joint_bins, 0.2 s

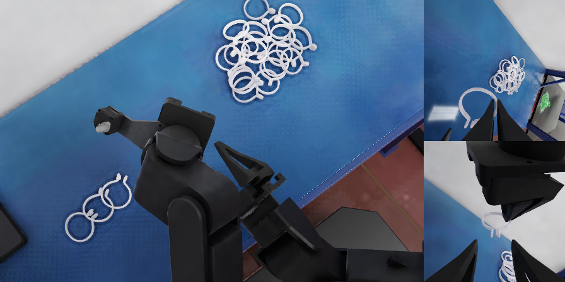R joints 4 -2 49 -80 48 -43 22, 474 34 119, 100 7 4, 3 -78 63, 40. L joints 17 -4 -29 107 46 65 -63, 534 29 146, 45 -48 -75, 36 -67 65, 3. Torso joints 40. Base. Camera 328 142 885, 21 -15 -97, -59 -80 0

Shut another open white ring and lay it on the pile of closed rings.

128 128 128 128 122 128 127 104 128 128 128 128 128 128 128 0 128 128 128 128
